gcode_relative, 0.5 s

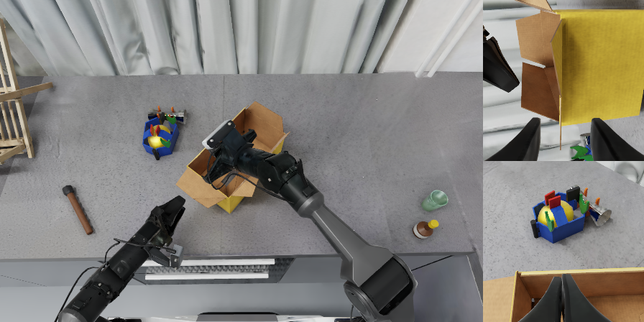R 396 58 190, 53 63 -57, 76 -64 0, 0. L 272 135 138, 81 -55 -21, -13 18 -97, 35. Camera 6 -14 864, 47 0 -88, 0 -100 0

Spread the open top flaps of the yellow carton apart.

T1 G91 G1 X-1.2 Y0.5 Z-23.4 A-0.6 B0.6 C0.6 S0.0
T2 G91 G1 X6.6 Y-6.2 Z3.8 A-0.1 B-1.9 C0.2 S36.2
